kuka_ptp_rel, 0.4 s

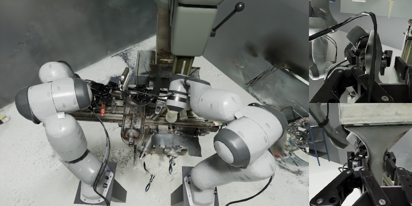R joints 30 -10 4 -149 126 116 39, 373 138 354, 17 99 0, 98 -17 -9, 36. L joints -33 9 56 -137 -67 65 145, 380 184 319, -18 -98 0, 98 -18 -9, 60. Camera -187 -17 1118, 54 1 -84, 5 -100 2

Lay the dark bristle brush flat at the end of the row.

R: PTP_REL {A1 0.00, A2 0.00, A3 0.02, A4 -0.01, A5 0.09, A6 0.03, A7 -0.08}
R: GRIP(0.2)
L: PTP_REL {A1 -3.01, A2 -4.33, A3 -1.65, A4 -3.63, A5 -1.97, A6 5.25, A7 -0.81}
L: GRIP(59.2)
